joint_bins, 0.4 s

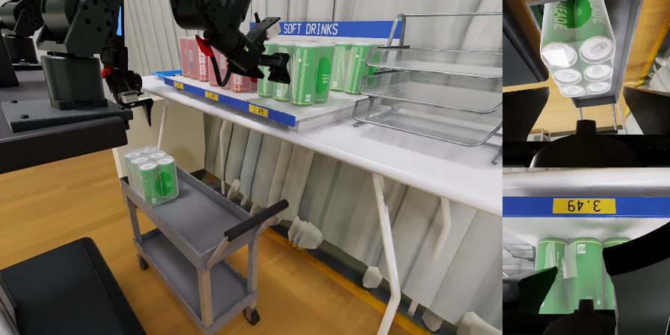R joints 11 106 31 47 11 8, 416 -205 104, 85 -2 -52, 3 100 0, 86. L joints 20 143 47 -2 35 121, 235 239 -92, 2 -58 -81, 99 -9 9, 86. Camera -86 -667 205, 61 65 -45, 73 -68 2

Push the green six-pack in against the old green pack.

122 147 163 113 122 126 255 134 136 133 128 126 126 255
